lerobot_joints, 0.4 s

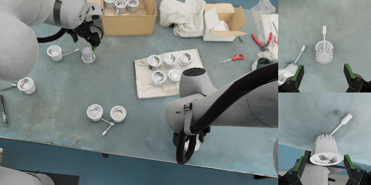R joints 9 0 8 -162 -6 133 -4, 226 -251 49, -43 -22 -88, 48 -88 -2, 82. L joints -7 27 1 -111 0 137 17, 617 239 95, -1 1 -100, -36 -93 0, 86. Camera 4 -1 888, 46 -3 -89, 9 -99 7
{"right_j1.pos": 9.3, "right_j2.pos": -0.3, "right_j3.pos": 8.2, "right_j4.pos": -161.7, "right_j5.pos": -6.1, "right_j6.pos": 132.7, "right_j7.pos": -4.3, "right_grip.pos": 96, "left_j1.pos": -7.0, "left_j2.pos": 26.7, "left_j3.pos": 0.9, "left_j4.pos": -111.0, "left_j5.pos": -0.4, "left_j6.pos": 137.4, "left_j7.pos": 17.1, "left_grip.pos": 100}

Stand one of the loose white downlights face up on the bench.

{"right_j1.pos": 9.0, "right_j2.pos": 2.1, "right_j3.pos": 8.4, "right_j4.pos": -160.6, "right_j5.pos": -7.9, "right_j6.pos": 134.1, "right_j7.pos": -2.3, "right_grip.pos": 30, "left_j1.pos": -6.9, "left_j2.pos": 26.7, "left_j3.pos": 0.9, "left_j4.pos": -111.0, "left_j5.pos": -0.4, "left_j6.pos": 137.4, "left_j7.pos": 17.1, "left_grip.pos": 100}
